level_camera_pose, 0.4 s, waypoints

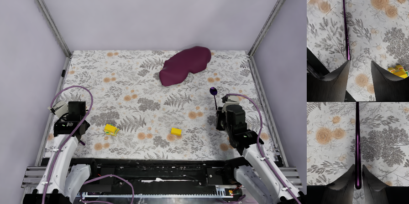R 298 857 413, -2 61 79, 100 2 1, 10. L -347 849 363, -49 75 44, 64 -3 77, 34. Camera 969, -1 86 51, 100 1 0
R575714353498561579600502501010 L413712341451575544564497577034

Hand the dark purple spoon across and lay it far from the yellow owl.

R602722348498567574600500502000 L403724341439564546560500580036
